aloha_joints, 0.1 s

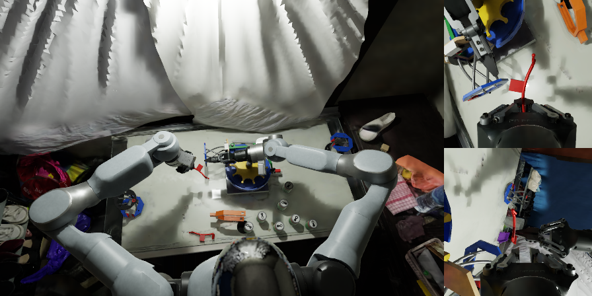R joints -151 -53 85 92 -34 23 27, 482 75 223, 5 95 -30, -26 30 92, 18. L joints -32 -35 74 -106 -15 22 65, 473 140 184, 15 -25 -96, -86 44 -25, 6. Camera 14 46 1230, 46 -3 -89, -8 -100 0
[-0.558, -0.618, 1.298, -1.848, -0.263, 0.393, 1.129, 0.06, -2.642, -0.921, 1.487, 1.605, -0.597, 0.401, 0.473, 0.18]

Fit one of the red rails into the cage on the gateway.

[-0.565, -0.608, 1.288, -1.851, -0.280, 0.426, 1.128, 0.00, -2.622, -0.932, 1.457, 1.606, -0.586, 0.391, 0.491, 0.17]
